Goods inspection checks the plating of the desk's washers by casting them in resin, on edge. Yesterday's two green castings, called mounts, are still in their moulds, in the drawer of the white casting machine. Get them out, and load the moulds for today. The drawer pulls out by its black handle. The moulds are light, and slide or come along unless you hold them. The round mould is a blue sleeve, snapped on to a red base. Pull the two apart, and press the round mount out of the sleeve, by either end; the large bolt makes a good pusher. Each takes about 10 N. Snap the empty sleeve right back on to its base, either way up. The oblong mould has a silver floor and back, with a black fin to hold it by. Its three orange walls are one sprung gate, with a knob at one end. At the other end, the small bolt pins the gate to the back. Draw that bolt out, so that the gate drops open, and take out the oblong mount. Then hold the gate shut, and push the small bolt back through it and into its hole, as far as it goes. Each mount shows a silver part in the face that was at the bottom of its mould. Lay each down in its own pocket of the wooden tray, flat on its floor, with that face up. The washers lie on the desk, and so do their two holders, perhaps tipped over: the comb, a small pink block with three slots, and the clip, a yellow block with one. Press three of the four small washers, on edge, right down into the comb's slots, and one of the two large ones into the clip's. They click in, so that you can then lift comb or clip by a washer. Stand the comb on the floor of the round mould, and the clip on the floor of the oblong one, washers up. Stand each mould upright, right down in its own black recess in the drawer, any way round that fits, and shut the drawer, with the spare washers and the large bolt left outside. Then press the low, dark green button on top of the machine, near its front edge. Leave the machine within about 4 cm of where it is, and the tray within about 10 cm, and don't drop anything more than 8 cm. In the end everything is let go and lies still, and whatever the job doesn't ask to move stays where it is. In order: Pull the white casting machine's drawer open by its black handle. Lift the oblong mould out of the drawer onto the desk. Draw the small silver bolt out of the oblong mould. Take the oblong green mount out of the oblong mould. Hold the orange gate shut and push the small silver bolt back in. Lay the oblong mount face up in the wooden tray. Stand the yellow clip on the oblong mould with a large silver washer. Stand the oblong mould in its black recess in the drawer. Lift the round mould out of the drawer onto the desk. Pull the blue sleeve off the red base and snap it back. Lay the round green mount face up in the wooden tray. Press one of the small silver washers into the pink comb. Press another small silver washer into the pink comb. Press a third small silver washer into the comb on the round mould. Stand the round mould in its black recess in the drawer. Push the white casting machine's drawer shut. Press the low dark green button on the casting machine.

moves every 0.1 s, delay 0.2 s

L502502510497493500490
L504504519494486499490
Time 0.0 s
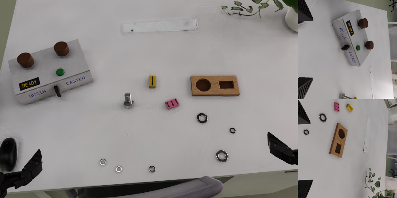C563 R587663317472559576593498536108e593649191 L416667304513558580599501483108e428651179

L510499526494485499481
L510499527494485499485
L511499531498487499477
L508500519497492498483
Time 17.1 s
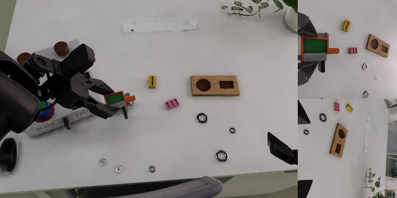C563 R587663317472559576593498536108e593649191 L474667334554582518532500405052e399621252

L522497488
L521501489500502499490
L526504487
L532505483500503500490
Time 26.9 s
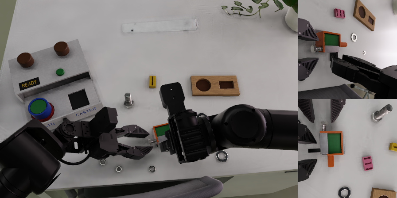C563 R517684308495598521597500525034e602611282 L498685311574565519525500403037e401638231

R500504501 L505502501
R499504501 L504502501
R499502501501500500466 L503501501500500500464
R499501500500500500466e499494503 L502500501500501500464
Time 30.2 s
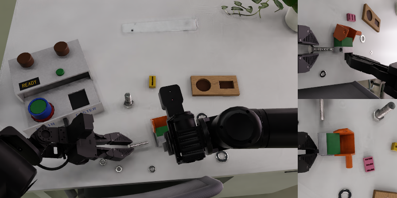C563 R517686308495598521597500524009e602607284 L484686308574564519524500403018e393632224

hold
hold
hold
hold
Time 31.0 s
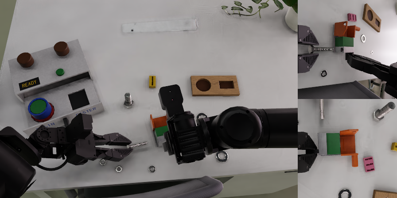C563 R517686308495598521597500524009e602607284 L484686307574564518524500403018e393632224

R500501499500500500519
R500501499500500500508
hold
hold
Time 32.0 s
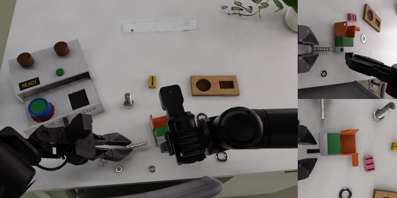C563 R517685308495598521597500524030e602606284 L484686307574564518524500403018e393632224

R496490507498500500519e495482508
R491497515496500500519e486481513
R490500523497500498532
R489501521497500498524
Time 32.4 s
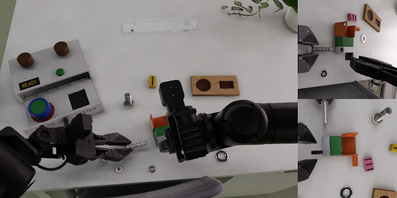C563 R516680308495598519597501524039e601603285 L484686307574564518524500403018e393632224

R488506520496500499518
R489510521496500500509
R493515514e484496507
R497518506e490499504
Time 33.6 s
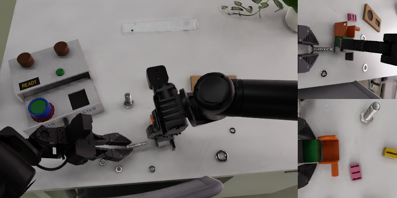C563 R511688319497599512597500524052e589600291 L484686307574564518524500403018e393632224

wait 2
R498500506
R497500513
R497499511500500500460
R498498505500500500460
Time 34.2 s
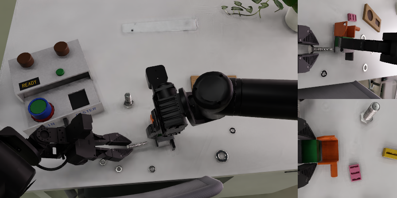C563 R510689320497599512597500524051e589600291 L484686307574564518524500403018e393632224

R499499501500500500460
R500499501500500500460
R500499501500500500460
R499493501
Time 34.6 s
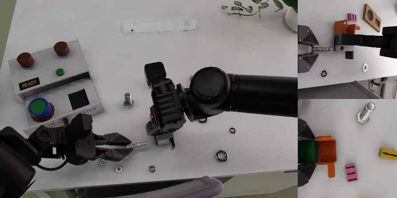C563 R510689322497599511597500524048e587599291 L484686307574564518524500403018e393632224

R499487501
R499477502
R499470503
R499479504
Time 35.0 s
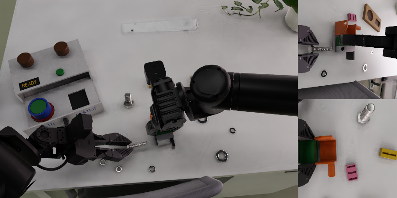C563 R510686321498599511597499524048e587598292 L484686307574564518524500403018e393632224

R498491503
R500498501
R500498501
R500498501
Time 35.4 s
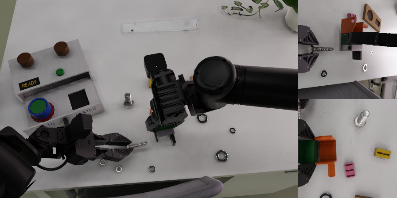C563 R510680322497599511597500524048e588595292 L484686307574564518524500403018e393632224

R500498501
R499498501
R499498501
R499498501
R499498501
R499498501
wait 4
R500508500
R500516500
R501521499
R501521498
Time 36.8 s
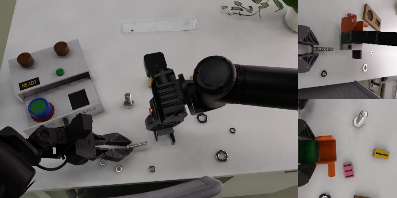C563 R510681322497599512597500524048e588596292 L484686307574564518524500403018e393632224

R501516499
R501511498
R500506499500500500514
R500503499
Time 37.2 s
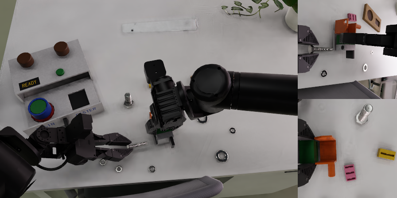C563 R510687322497599511597500524048e587598292 L484686307574564518524500403018e393632224

R500502499
R501502499500500500495
R501502499500500500491
R501502499500500500493
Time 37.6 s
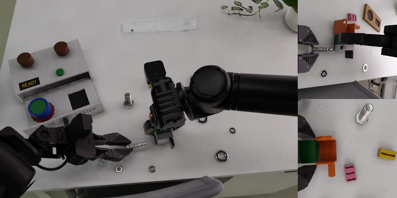C563 R510688322497599512597500524058e587599291 L484686307574564518524500403018e393632224

R501502499
R501502499
R501502499
hold
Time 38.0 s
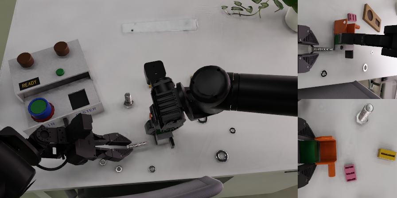C563 R510688322497599512597500524051e586599292 L484686307574564518524500403018e393632224

R500501499495500499500
R500500499489500498500
R499497503488500497500
R500496505489500497500
R500498504494500498460
R500499504499501499460
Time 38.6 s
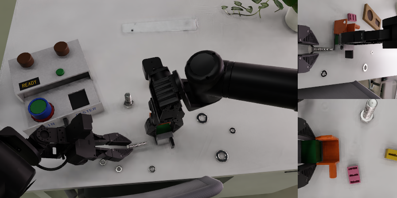C563 R510688321500600497597501525051e581598293 L484686307574564518524500403018e393632224

R499499501500500499460
R500499500500500500460
R500499500500500500460
R500493501
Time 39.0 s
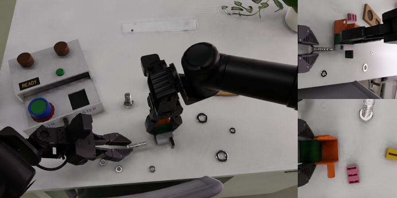C563 R510688322502600493597500524048e578598293 L484686307574564518524500403018e393632224

R499487502
R499478502
R499472502
R499480502
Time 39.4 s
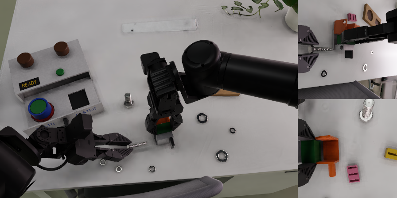C563 R510685321502600493597500524048e578596294 L484686307574564518524500403018e393632224

R499492502
hold
hold
hold
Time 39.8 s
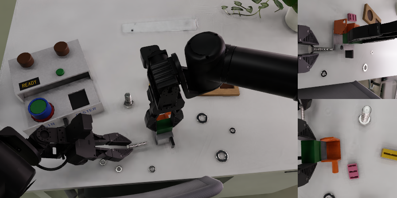C563 R510679322502600493597500524048e580593294 L484686307574564518524500403018e393632224

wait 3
R501487499
R502475498500498500490
R506478491500491501490
R513488483500485501490
R517496478500483500490
R518499478501483500490
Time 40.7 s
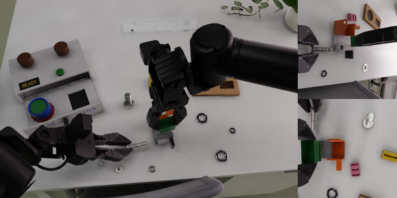C563 R512672319502600493595500533048e583590294 L484686307574564518524500403018e393632224

R518501477500482500490
R518502477500482500490e513490497
R515507480500482500490e509492498
R515511484501482499490
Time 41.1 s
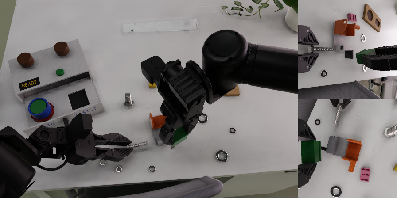C563 R520672310503600494583501555048e589589292 L484686307574564518524500403018e393632224

R511519486500483500490
R508524486499482500490
R507526488499483500490
R504526489499485500490
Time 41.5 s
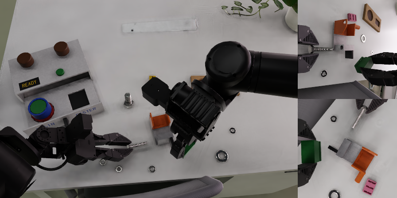C563 R525677304505600496566500575048e592589292 L484686307574564518524500403018e393632224

R501516492499491500490
R499512494499496500490
R499514498
R500514497
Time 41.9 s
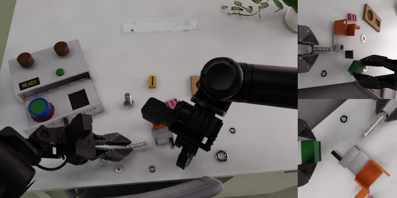C563 R527685301506600497552500585048e591595291 L484686307574564518524500403018e393632224

R500509498
R499504499
R499502499
R499501499500499500517
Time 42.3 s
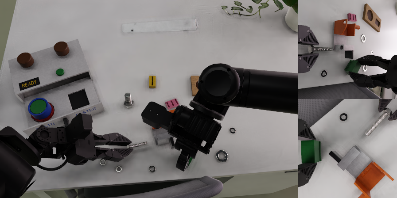C563 R527689301506600497552500586048e591598291 L484686307574564518524500403018e393632224

R499501499500499500517
R499501499500500500515
R499501499500500500507
hold
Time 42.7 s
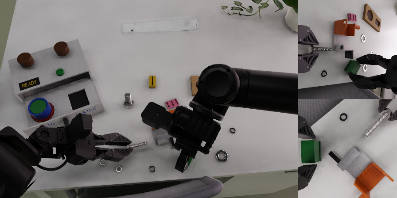C563 R527689301506600497551500586059e590598291 L484686307574564518524500403018e393632224

hold
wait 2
R499488499
R499475500
R499480504
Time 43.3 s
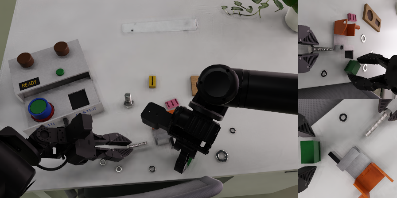C563 R527689300506600496551500586063e590598291 L484686307574564518524500403018e393632224

R501493504
R502500501
hold
hold
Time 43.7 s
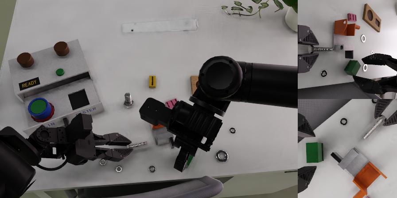C563 R526683301506600497551500586063e590595291 L484686307574564518524500403018e393632224

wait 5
R495496508498494505509
R489492514495489509509
R485490518494488510516
R482491517494488510512e492503502
R480494516494488511516e498489503
R482494521495485511512
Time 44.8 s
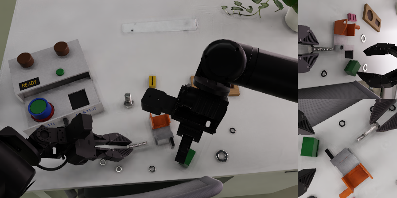C563 R524681306497599490537511592076e589598291 L484686307574564518524500403018e393632224

R482494523494483512516
R482495524493481513511e502467503
R484495526493479513514e499470504
R489497526494478512510e495480503
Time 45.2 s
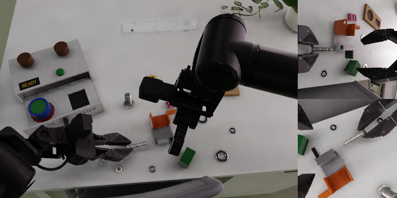C563 R516681312485597481523522595093e588594292 L484686307574564518524500403018e393632224

R493502523495482509509
R495506517497489506506
R492506511497492505500
R495505505498495503500
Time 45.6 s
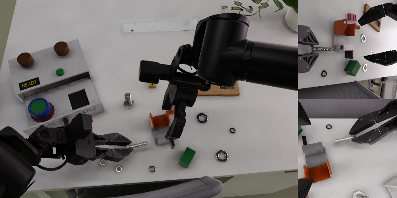C563 R511680321476592468494532595105e586588293 L484686307574564518524500403018e393632224

R496505503498496503500
R495505503498496503500
R496506504498496503500
R495505503498496503500
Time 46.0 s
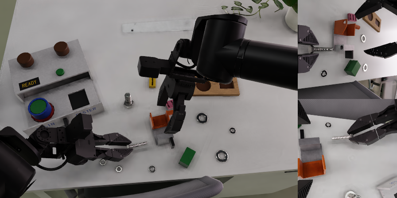C563 R509681324474589463485534593107e583589294 L484686307574564518524500403018e393632224

R496505504498497502500
R495504503498496502500
R496504503498497502500
R498503501
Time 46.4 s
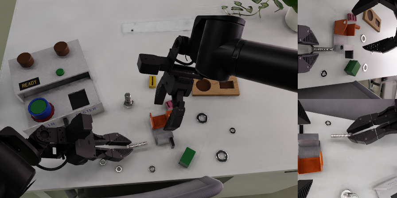C563 R507682326473587459479536591107e581592294 L484686307574564518524500403018e393632224

R499502499
R498501498
R498501498
R498501498
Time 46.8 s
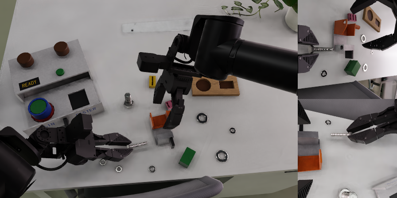C563 R507683327473586458477537590107e579593294 L484686307574564518524500403018e393632224

R498501498
R498501498
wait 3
R496513494500501501500
R493524488500502501500
R496518488
R497512492
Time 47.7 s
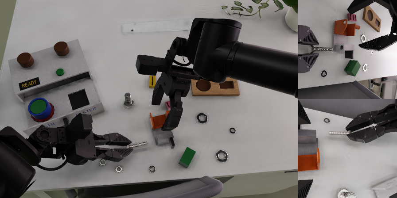C563 R505686325472587459477536591107e578594294 L484686307574564518524500403018e393632224

R496512495
R497510494
R498505497
R499502499500500500490
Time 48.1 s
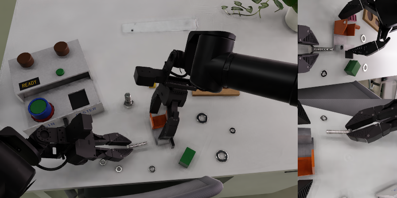C563 R504692322471586458478536590107e578598293 L484686307574564518524500403018e393632224

R500501500500500500489
R500500500500500500491
R500500500500500500495
hold
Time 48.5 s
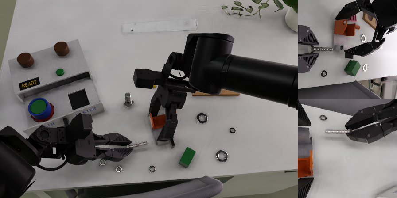C563 R503693321471586458478537590100e578598293 L484686307574564518524500403018e393632224

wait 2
R501500500501500500495
R501499501502500500495
R501497501504501500492
R501496501506501501492
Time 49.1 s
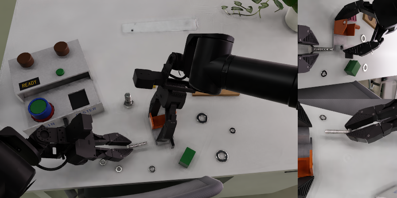C563 R503693321471586459478536591098e579598293 L484686307574564518524500403018e393632224

R502493501508500502488
R503492501509500502490
R503492500509500502486
R503492499509500502488
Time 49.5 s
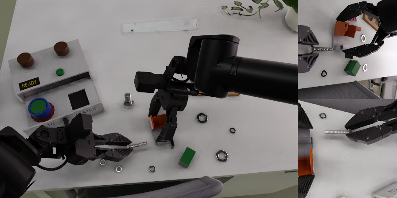C563 R503691322469589468478526594093e584596293 L484686307574564518524500403018e393632224

R503493498508500502485
R503494498508500502487
R503496497507500501483
R504497496507499501486
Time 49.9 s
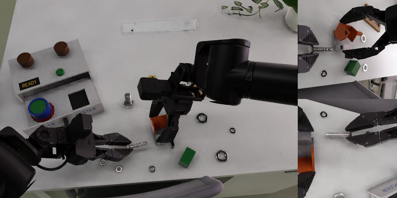C563 R504688322466592479477513596082e592594291 L484686307574564518524500403018e393632224

R504499496506499501482e514505494
R504500495505500501485e513506494
R504501495504501501482
R504500495502500500486
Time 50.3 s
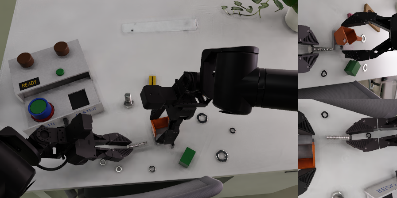C563 R504687321464592488476503597068e597594289 L484686307574564518524500403018e393632224

R504500496501500499490
R503499497501500499494
R503499499500500500460
R502499500500500500460
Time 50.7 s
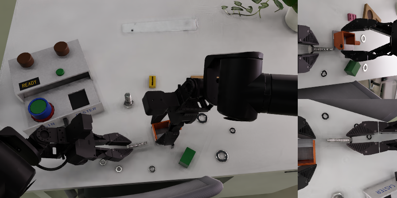C563 R505686319463593491476500597055e599594288 L484686307574564518524500403018e393632224

R502500501500501500460
R501500501500501500460
R501500501500500500460
hold
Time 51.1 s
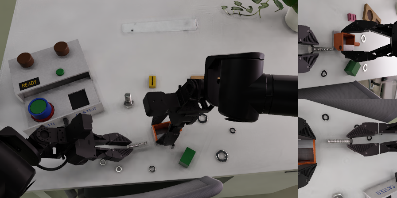C563 R505686319463593491476500597052e600594288 L484686307574564518524500403018e393632224

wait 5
L504497501499500506490
L507495503497500513490
L513488506498501514490
L514488506498501514490
